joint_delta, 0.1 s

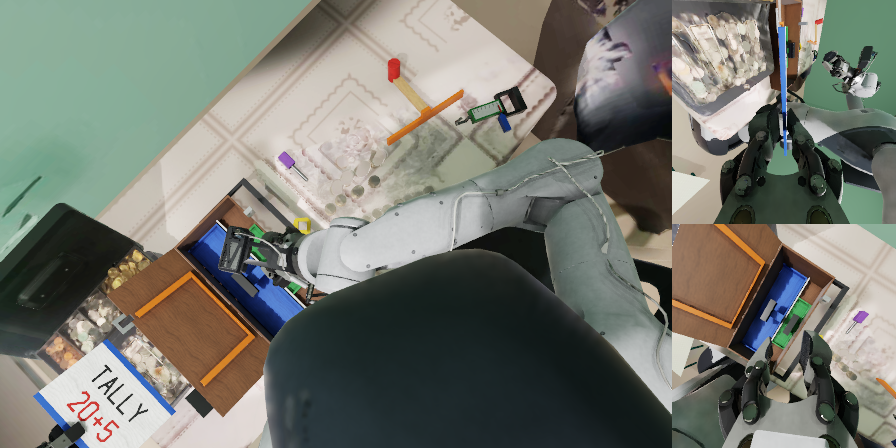R joints -19 -68 2 -117 -28 35 60, 298 109 222, 26 51 -82, 87 -50 -4, 38. L joints -16 39 35 -85 -55 -33 -87, 122 487 255, 41 -76 -50, 23 -44 87, 5. Camera 190 20 1054, 15 -5 -99, -32 -95 0

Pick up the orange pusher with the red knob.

R506508493493489501499499 L500500500500500500500495
